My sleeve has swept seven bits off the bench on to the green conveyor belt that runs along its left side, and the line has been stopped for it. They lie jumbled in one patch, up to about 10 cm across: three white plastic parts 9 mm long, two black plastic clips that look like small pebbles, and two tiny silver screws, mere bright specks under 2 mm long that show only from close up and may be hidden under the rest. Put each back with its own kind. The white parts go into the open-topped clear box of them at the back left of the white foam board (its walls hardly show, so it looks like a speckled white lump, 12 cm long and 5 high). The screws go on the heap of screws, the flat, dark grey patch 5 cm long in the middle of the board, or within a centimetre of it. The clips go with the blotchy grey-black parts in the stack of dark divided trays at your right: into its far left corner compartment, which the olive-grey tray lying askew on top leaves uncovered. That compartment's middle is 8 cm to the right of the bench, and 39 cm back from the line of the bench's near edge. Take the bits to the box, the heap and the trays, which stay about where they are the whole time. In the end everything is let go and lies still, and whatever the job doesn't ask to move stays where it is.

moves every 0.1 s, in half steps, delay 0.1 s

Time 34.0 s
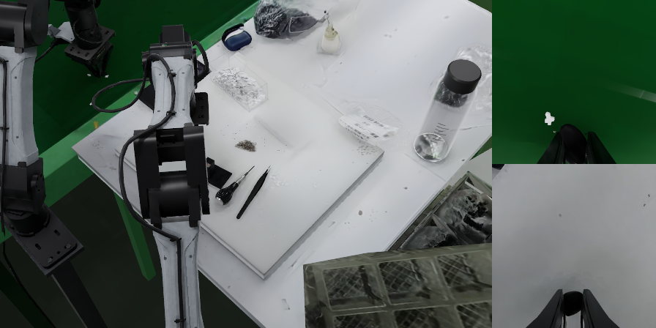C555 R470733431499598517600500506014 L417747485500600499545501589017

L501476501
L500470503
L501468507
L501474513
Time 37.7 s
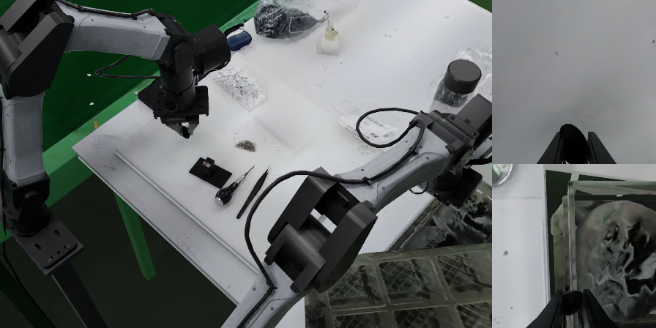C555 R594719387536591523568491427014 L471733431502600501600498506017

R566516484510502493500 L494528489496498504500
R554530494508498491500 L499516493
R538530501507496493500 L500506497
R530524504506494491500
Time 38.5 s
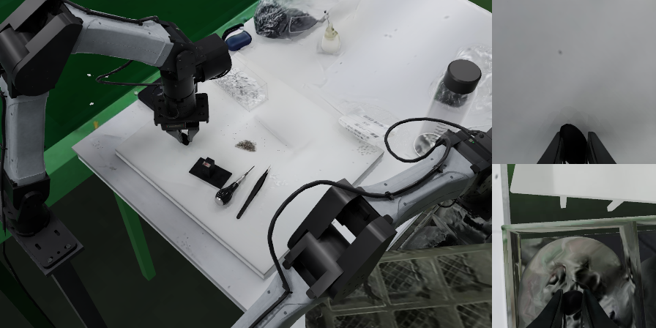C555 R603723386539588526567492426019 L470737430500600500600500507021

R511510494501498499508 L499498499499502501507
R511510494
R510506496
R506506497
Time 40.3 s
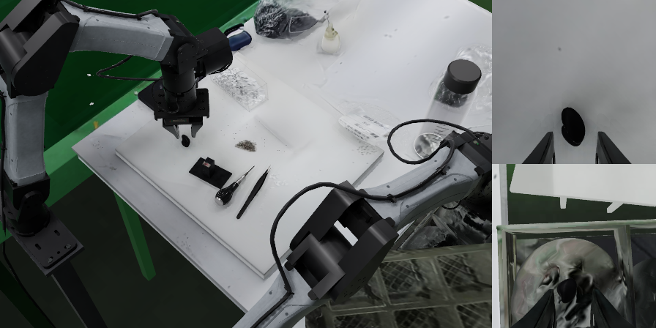C555 R601718387538589527572491431027 L469729433500600499600500508029

R370372551499468496500 L425450564497510503500
R343426550493466501500 L400478578494522506495
R332480547489466509500 L389496584494534506495
R329516542482466513500 L389504592494544503494
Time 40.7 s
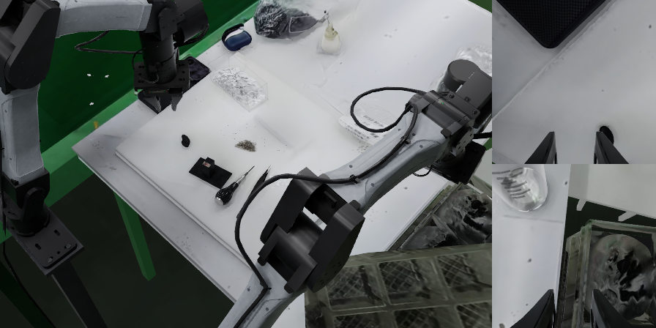C555 R577710397530591530583491446027 L454726447499600497600501503024

R335520542483466511500 L391512595493550501500
R340506542484468507500 L396524597492554500500
R340492539487468504500 L399528597492556500500
R343486539487468504505 L407538591494554497500
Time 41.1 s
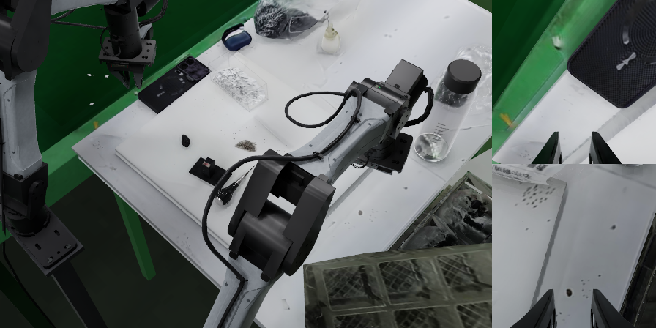C555 R553719404517595525592493462027 L439729462498600494599501486021

R342488535486470506505 L417544587499550496500
R343496530484472507500 L432552574504538496500
R343506525482474507500 L447554571507528496500
R345516523479474507500 L465546564513518496500
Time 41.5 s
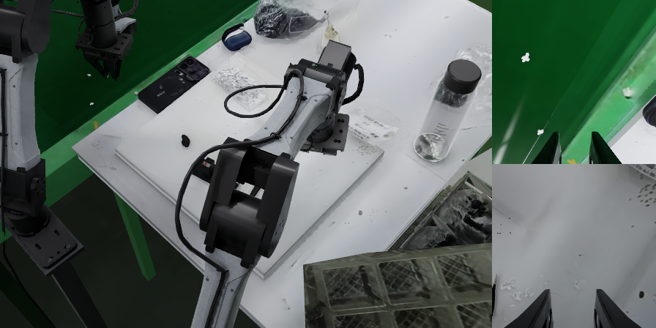C555 R524720414508597521599495484031 L425738474499600491595499468021

R346528525475476509500 L473538561516512496500
R350534526475476509500 L483522551516508496500
R350534523475476509500 L487514544514506497500
R354518519480478506500 L492506534510504499500
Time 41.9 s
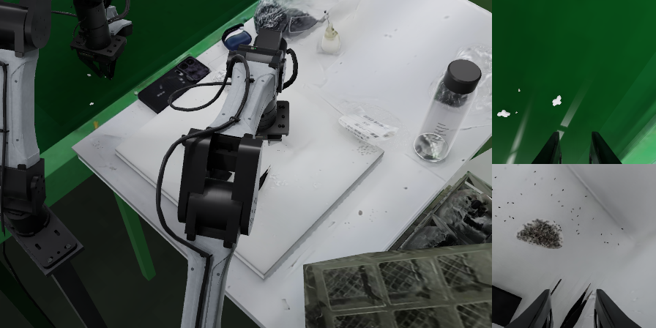C555 R502727421502599514600498500031 L423742479500600495593499464021

R359500523486480506500 L493502524508502500500
R376502520493490504500 L494502517506500500500
R391512516494500503500 L493502513
R418520506494508503500 L494502511
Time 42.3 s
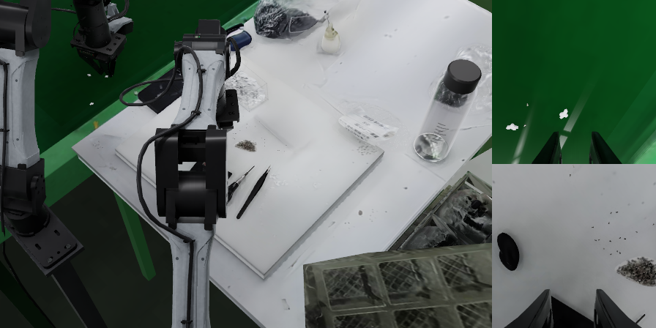C555 R478730428499599512599500511031 L423742480500600497593499463021

R438520509497510500500 L494502511
R459506507500510500500 L496502510
R473492510503510500500 L496502507
R486484509504508499500 L499502504
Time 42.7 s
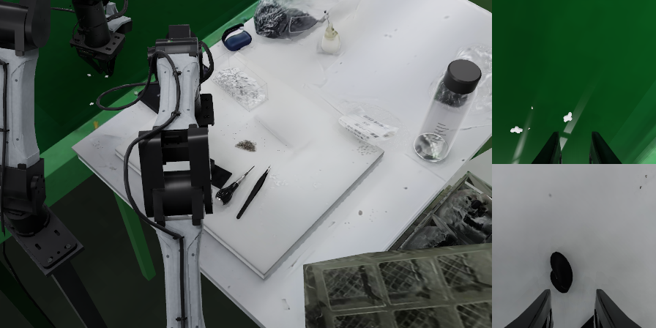C555 R472732429498599512600501508031 L422743482500600498593499463021

R493484504501506499500
R494490497
R496492496
R496494493
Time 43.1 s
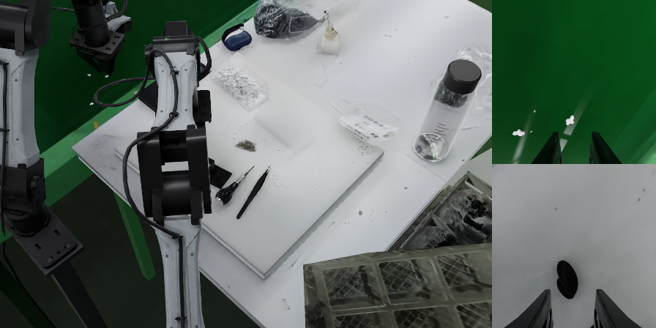C555 R471732431498599513600501507031 L422743482500600498593499463021

R496494493
R496494493
R497494494
R500498494
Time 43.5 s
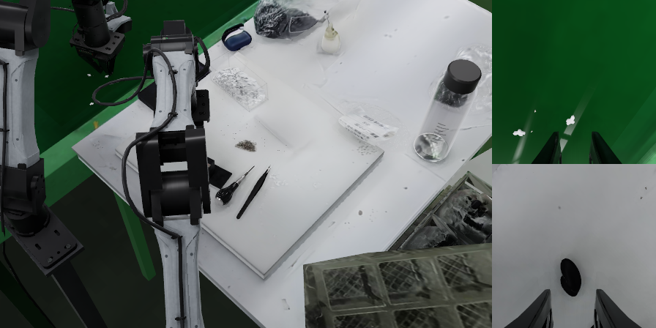C555 R470731430498599513600501507031 L422743482500600498593499463021

R503500497
hold
hold
hold
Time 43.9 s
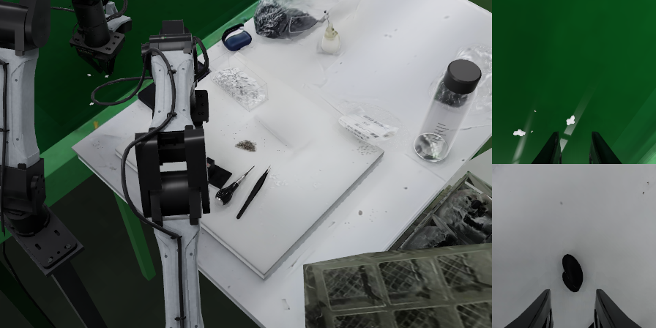C555 R471731429499599512600500506031 L422743482500600498593499463021

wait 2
R500502503504500501505 L499510501500500500495
R499504504507500501505 L496520504500500500495
R499506504508500500500 L494526506
R496490510513500501500 L493526504
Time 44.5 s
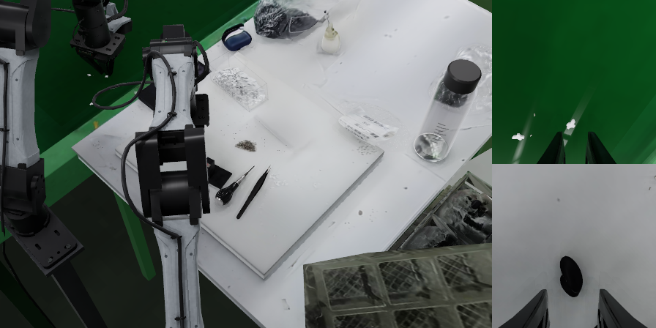C555 R471737428499600508600500506036 L422745482500600498593499463017

R496476518518500501500 L493518501
R493470521520500503500 L496512499
R494470520518500501500 L497510494
R494476517517500503500 L496510493
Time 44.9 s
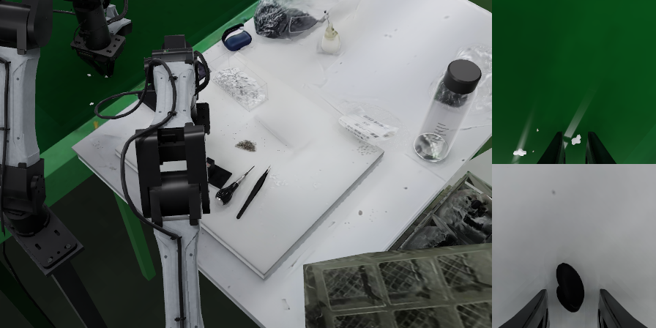C555 R471739428499599511600500506036 L422746484500600500593500464017

R494482514514500503500 L496510490
R494484514513500501500 L496510490
R494490514510500501500 L496512490
R494496514510500501500 L497510492
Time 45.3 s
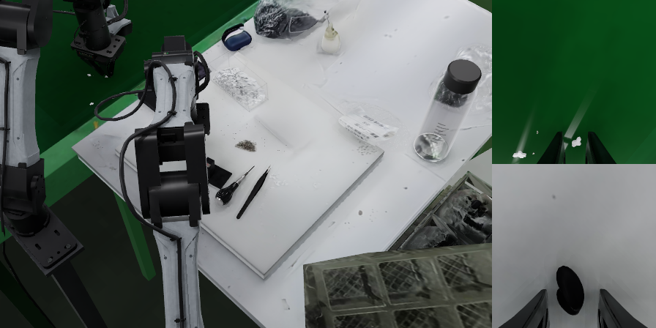C555 R471739429499599513600500506036 L422747483500600499593499463017

R494498511510498501500 L499506496
R494498509508498503500 L499504499
R494500509507498501500 L499504499
R494502509507498501500 L499504499
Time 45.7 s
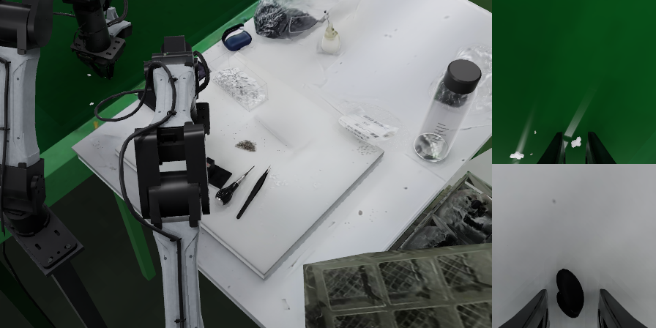C555 R471739429499599514600500506036 L422747483500600499593499463017

R494502509507498501500 L499504499
R494502509507498501500
R494502509507498501500 L499504499
R494502509507498501500 L499504499
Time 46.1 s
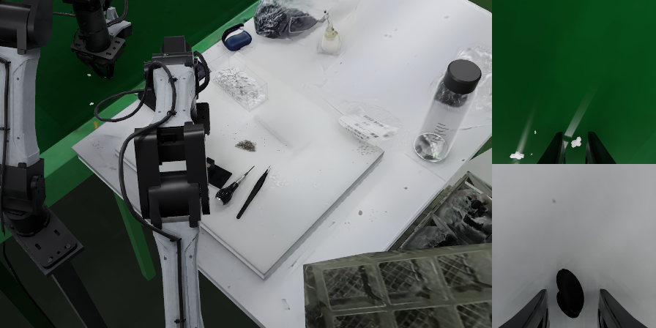C555 R471739429499599515600500506036 L422747483500600499593499463017

R494502509507498501500 L499504499
R494502509 L499504499
R494502509 L499504499
R494502509 L499504499
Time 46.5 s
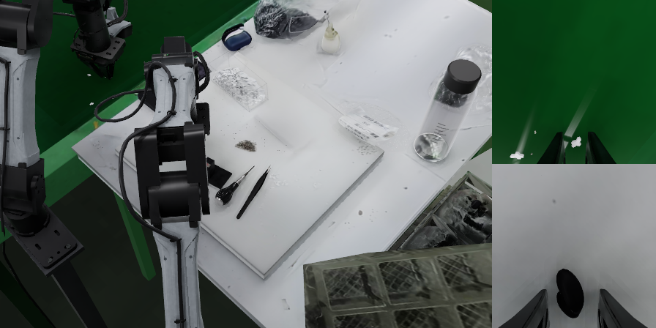C555 R471739429499599515600500506035 L421747483500600499593500463015

R494502509504498501495 L499504499500500500495
R494502509504498501495 L499504499500500500495
R494502509504498501494 L500504497500500500495
R494502506504498501494 L501504496500500500495
R494502503501498501494 L501502496499500499495
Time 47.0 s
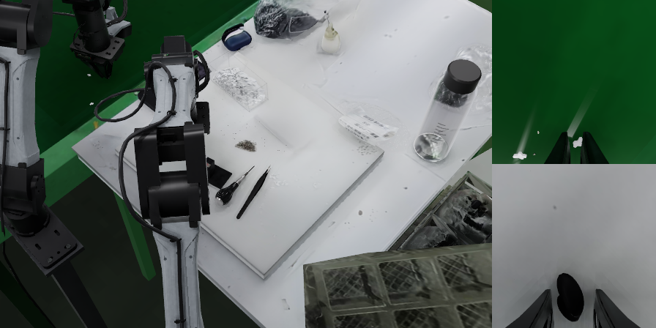C555 R471738430499599517600500506027 L421747483500600499593500463006

R496502499501498501494 L500504494499500499495
R497502497500500500494 L500502494
R499502496499500501494 L501504496
R499502496499500501494 L500504494
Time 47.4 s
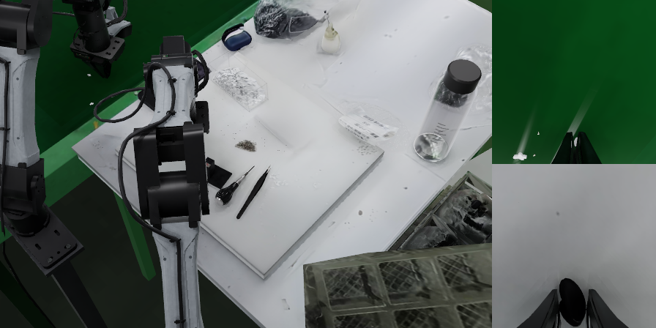C555 R470738431499598518600500506019 L421747483500600500593500463005

R500502494497500500494 L500504494497498500507
R500502494497500500494 L500504494
R501502496497500500494 L500502494
R501502496497500500495 L501504496
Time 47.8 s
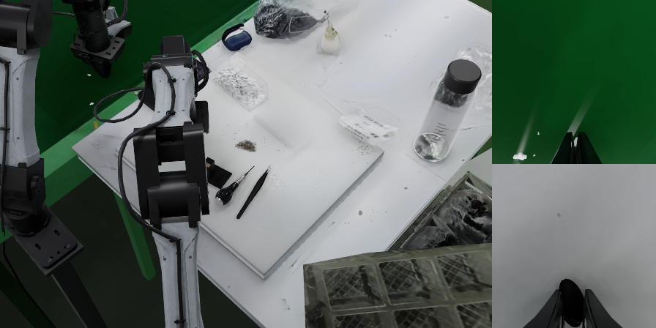C555 R470738431499598518600500506016 L421747483500600500593500463005

R501502496497500500507 L501504496
R501490496 L501492496
R500476497 L501482496
R500466497 L500474494
